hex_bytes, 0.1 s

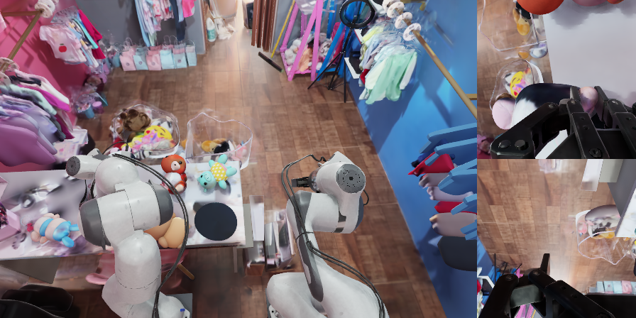R 249 859 498, -3 88 48, -100 0 -7, 88. L -519 1093 687, 16 87 47, -10 49 -87, 21. Camera 1270, 0 82 57, 100 0 0

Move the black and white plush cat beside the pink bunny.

800800800800800800000802803803800800800FFD
